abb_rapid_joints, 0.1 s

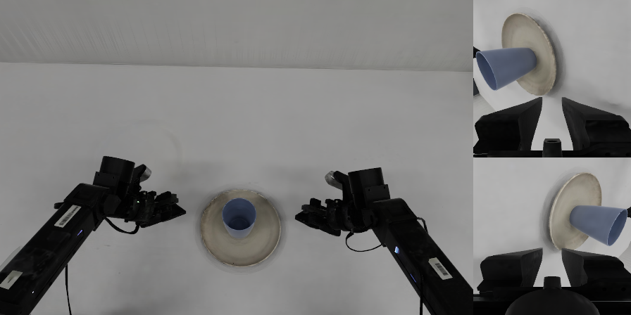R joints 11 82 56 -40 -35 23, 290 -145 85, 19 63 -75, 0 76 65, 28. L joints -10 83 57 -41 37 -21, 292 146 88, 17 -64 -75, -2 76 -65, 27. Camera 12 -10 881, 48 3 -88, 4 -100 -1
T_ROB_R: MoveAbsJ [11.4,81.7,56.2,-40.1,-35.0,22.6], vmax, fine, tool0;
T_ROB_R: g_MoveTo 28.0;
T_ROB_L: MoveAbsJ [-10.2,83.1,57.1,-41.3,36.5,-21.2], vmax, fine, tool0;
T_ROB_L: g_MoveTo 27.2;

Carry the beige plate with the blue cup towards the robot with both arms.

T_ROB_R: MoveAbsJ [6.6,80.4,61.4,-51.4,-37.4,16.2], vmax, fine, tool0;
T_ROB_R: g_MoveTo 28.3;
T_ROB_L: MoveAbsJ [-5.2,81.7,62.0,-52.4,38.9,-14.3], vmax, fine, tool0;
T_ROB_L: g_MoveTo 27.6;
